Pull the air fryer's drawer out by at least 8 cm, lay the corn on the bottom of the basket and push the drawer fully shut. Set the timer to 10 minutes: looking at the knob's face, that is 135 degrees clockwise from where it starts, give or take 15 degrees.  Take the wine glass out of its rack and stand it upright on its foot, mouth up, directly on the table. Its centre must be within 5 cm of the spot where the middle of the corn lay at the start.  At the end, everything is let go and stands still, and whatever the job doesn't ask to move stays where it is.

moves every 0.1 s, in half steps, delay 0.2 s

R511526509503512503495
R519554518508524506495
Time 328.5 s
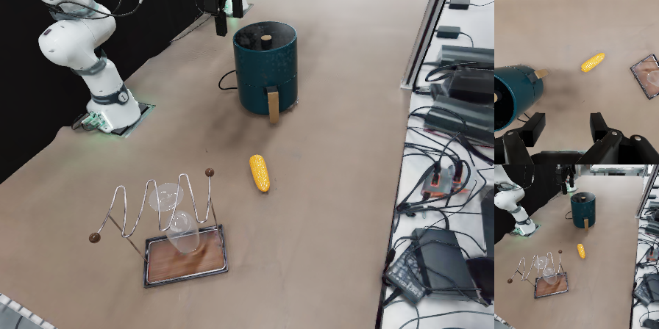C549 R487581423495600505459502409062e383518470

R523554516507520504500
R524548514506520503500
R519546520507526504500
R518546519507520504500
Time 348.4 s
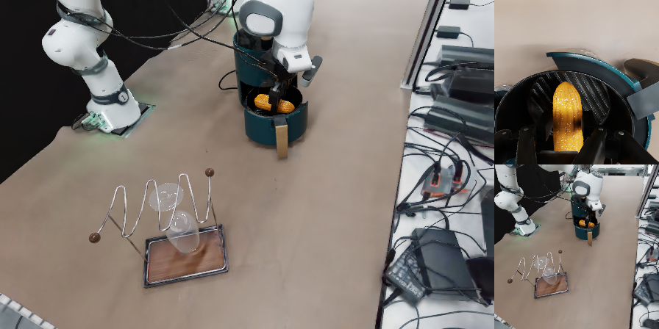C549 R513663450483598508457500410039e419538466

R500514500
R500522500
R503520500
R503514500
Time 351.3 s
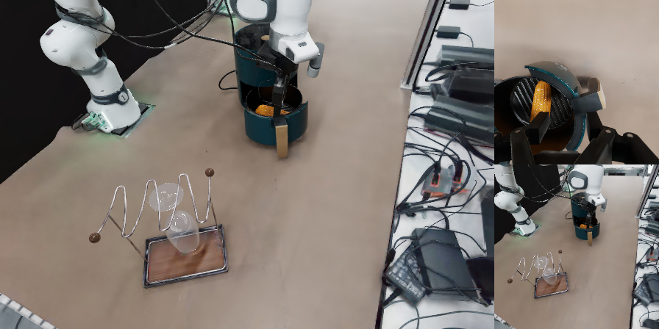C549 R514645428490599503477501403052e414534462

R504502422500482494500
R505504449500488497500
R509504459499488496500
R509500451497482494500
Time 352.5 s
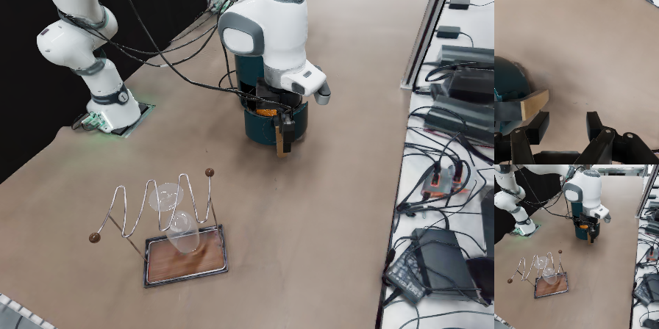C549 R515648396499600500508500400052e416540451

R499540520
R494518549
R495508573
R495504571
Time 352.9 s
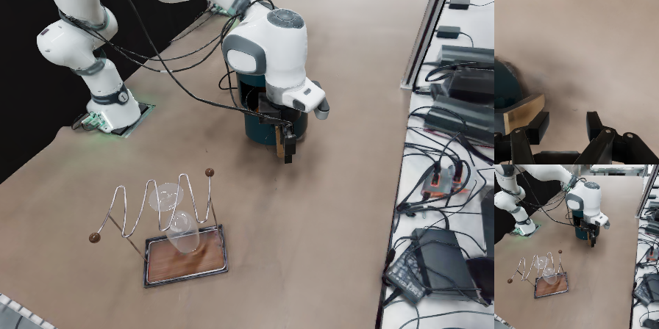C549 R516659401500600500509500400052e417542451

R493502551
R492500554
R494500561
R494500558
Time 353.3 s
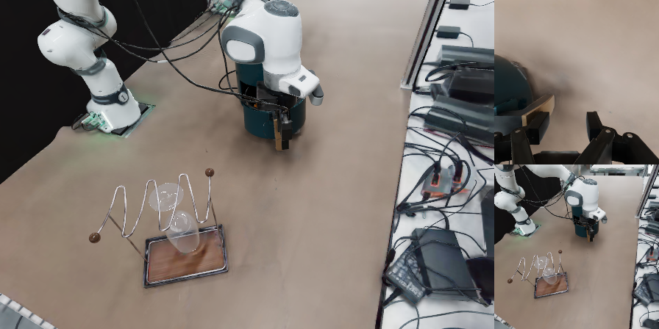C549 R515659412500600500509500400052e415538456

R494500558
R495502559
R495502554
R494502558
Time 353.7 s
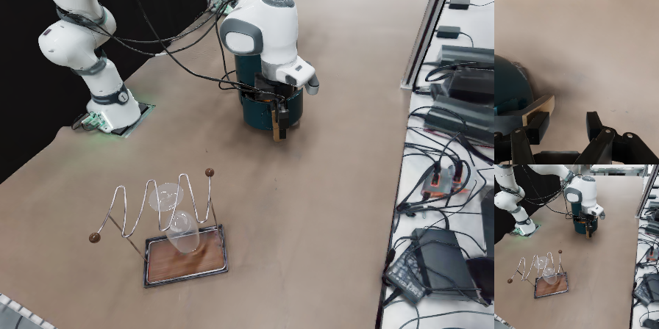C549 R514659424500600500509500400052e413535460

R494502549
R494502552
R496502534
R496500523
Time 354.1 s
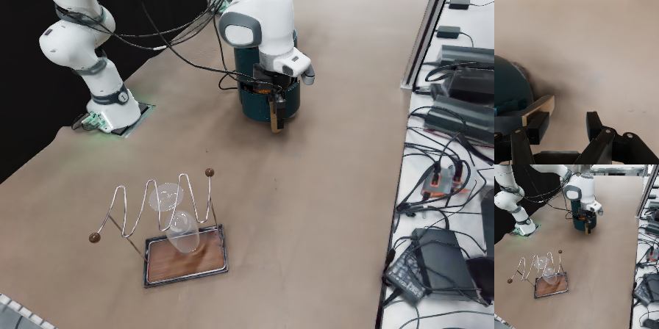C549 R513659435500600500509500400052e412533463

R496500523
R498500530
R498500527
R498500518
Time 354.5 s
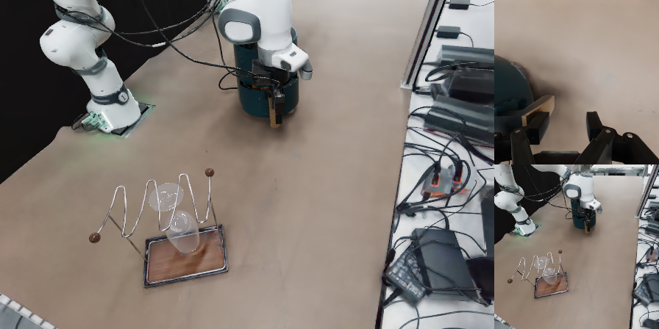C549 R512659440500600500509500400052e411532465

R499502517
R498502518
R499500520
R498500515
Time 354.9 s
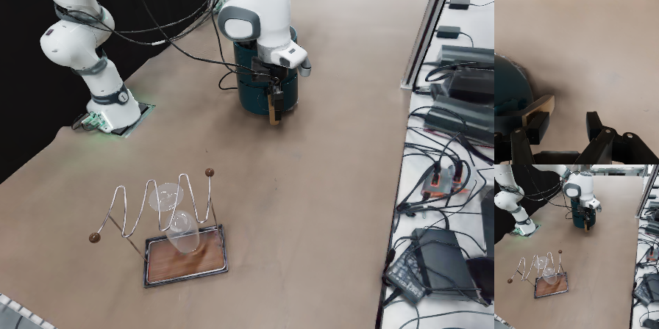C549 R512659442500600500509500400052e410531466

R500500511
R500500506
R500502506
R500502506
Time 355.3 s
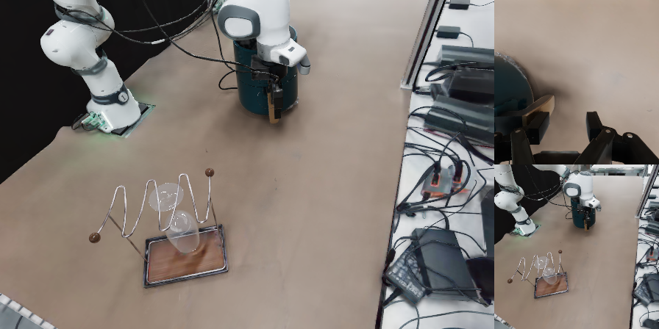C549 R512659444500600499509499400052e409530467

R500502506
R500502506
R500502506
R500500506
R500500506
R500502506
R500502506
R500500506
R500500506
R500458494501498501500
R502416485501496501500
R499384487501488501500
R495390494500480500500
R496402507500478500500
R497398506500478500500
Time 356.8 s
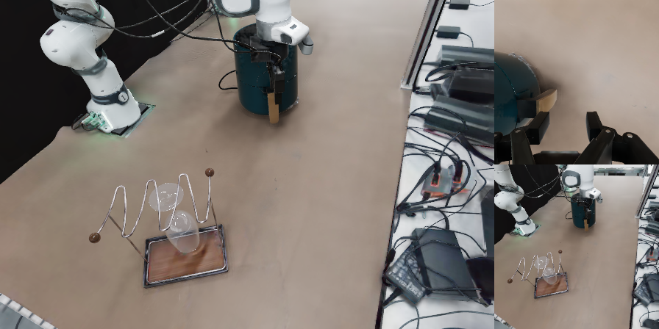C549 R512639443500600500518500402052e403526468

R494394503501478501500
R496400507501480501500
R495422524501478501500
R493438539500476500500
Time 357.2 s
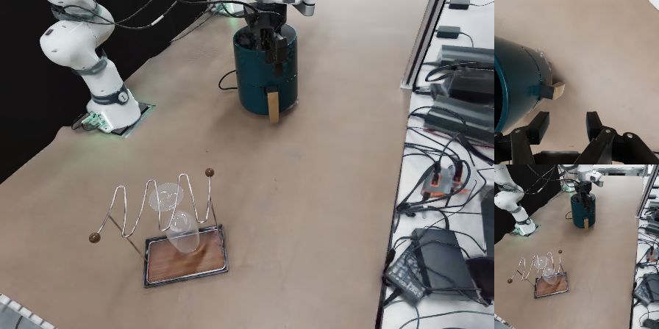C549 R511618446500600500533500406052e396523471

R491468555500480500500
R492484559500482500500
R494498552500484500500
R495498551500486500500
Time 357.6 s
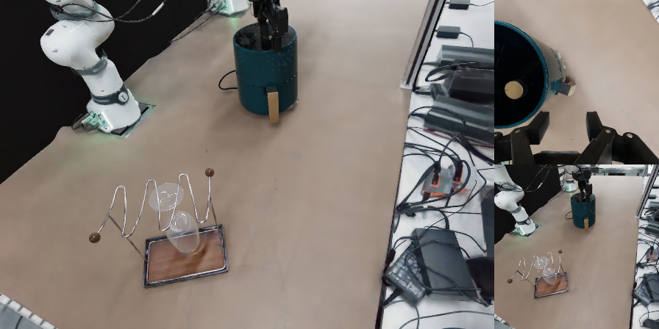C549 R510610456500600500547500412052e393521474

R494500555500484500500
R494502563500484500500
R492508554500486497500
R494510538500488497500
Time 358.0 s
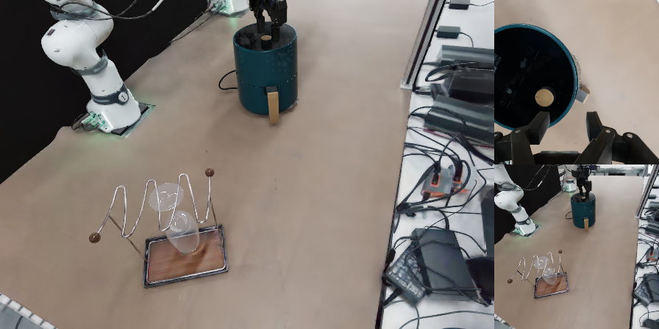C549 R509610472499600500558501419052e391520477

R496514528500490500500
R501508518500494500500
R504512504
R503518494
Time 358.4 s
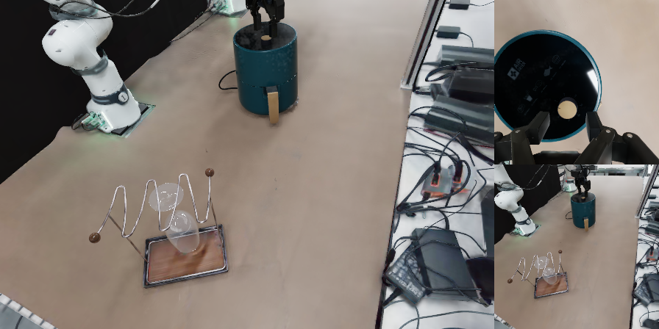C549 R507612480499600500564501423052e390520478

R503520494
R504514493
R504512493
R504512493
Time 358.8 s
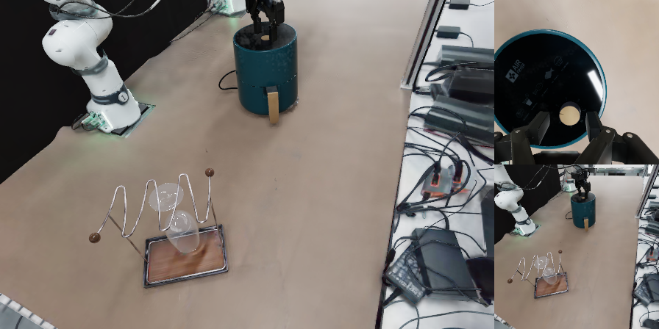C549 R507616481499600500564501423052e390520478

R504514493
R504510493
R503504494
R504500493
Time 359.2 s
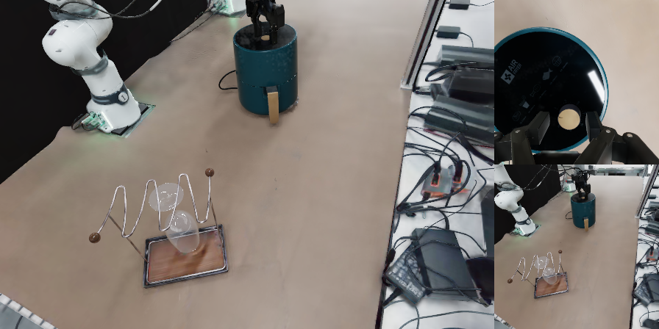C549 R507619481499600501564501423052e391520478

R504498493
R503498492
R503498492
R503498492
R503500494
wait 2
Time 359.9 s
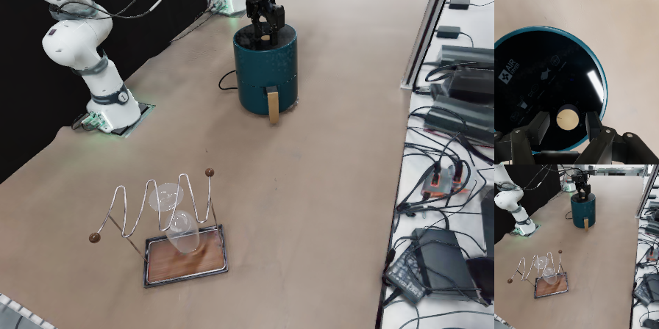C549 R508619480500600500564500423052e391520478

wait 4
R500500500500498500460
R500498500500498500460
R499498501500500500460
R500498503500500500460
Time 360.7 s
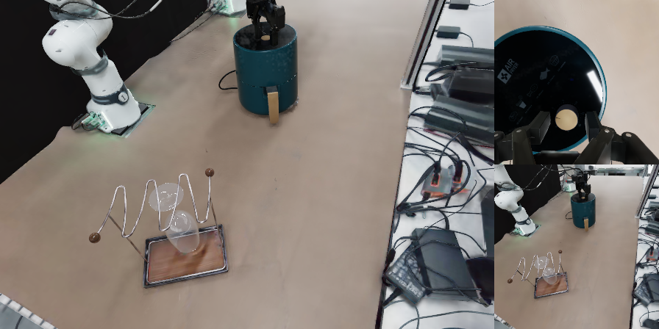C549 R508619480500600500565500424042e391520478

R500500500500500500464
R500500500500500500466
R500500500500546500466
R500500500500590500466
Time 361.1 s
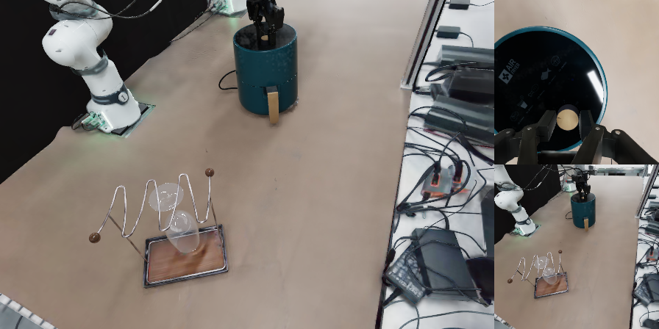C549 R508619480500600500565501424034e391520478

R500500500500602500490
R500500500499602499490
R500500500499600499490
R501500499499602499490
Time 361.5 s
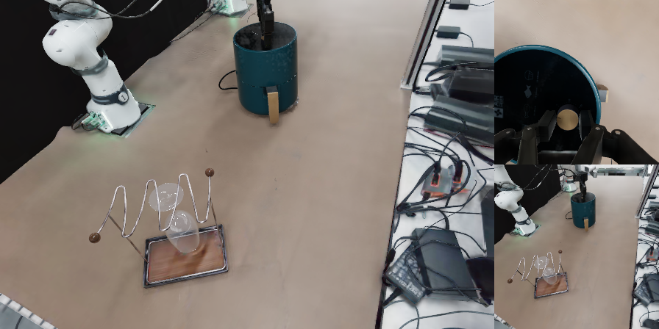C549 R508619480499600501497501400034e391520478

R501500499499602499490
R501500499499602499490
R501500499497602500490
R501500499497602500490
